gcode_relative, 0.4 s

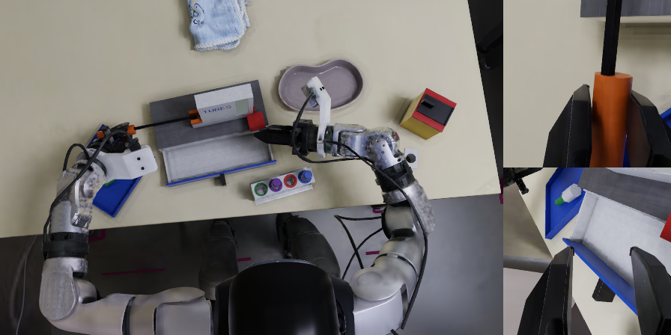R 298 -2 108, 22 93 -30, 39 -36 -85, 28. L 331 260 74, 69 -29 -66, -71 -10 -70, 18. Camera 114 31 921, 15 -1 -99, -7 -100 0

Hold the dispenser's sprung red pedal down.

T1 G91 G1 X20.7 Y7.0 Z-12.0 A7.0 B10.3 C-7.6 S28.2
T2 G91 G1 X0.0 Y0.0 Z0.0 A0.0 B0.0 C0.0 S0.0
